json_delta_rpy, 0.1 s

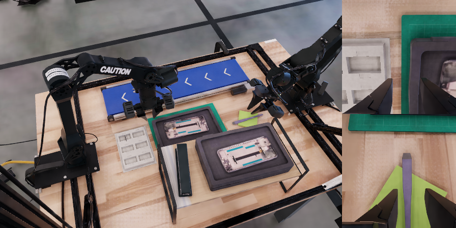R -23 -225 69, 1 59 -81, 100 -1 1, 22. L 57 167 87, 0 0 -100, -4 -100 0, 23. Camera -526 279 894, 57 -19 -80, -32 -95 0

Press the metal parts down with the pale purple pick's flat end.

{"right": {"grip": 0.29}, "left": {"position": {"x": -0.6, "y": 18.2, "z": -5.0}, "grip": 0.30}}
